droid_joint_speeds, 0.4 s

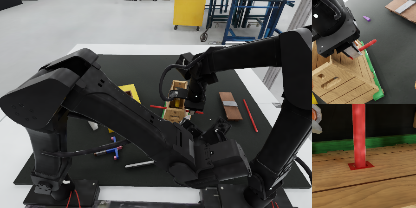R joints 33 95 65 -48 9 -49, 297 -128 108, 26 -2 -97, 95 -16 26, 25. L joints -94 108 67 -12 -72 -23, 135 -125 179, 93 -25 -26, -35 -81 -48, 90. Camera -208 -4 563, 76 3 -65, 4 -100 0

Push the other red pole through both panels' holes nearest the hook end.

[-0.01, 0.00, 0.00, 0.00, 0.00, -0.01, 0.71, 0.00, 0.00, 0.00, 0.00, 0.00, 0.00, 0.00]
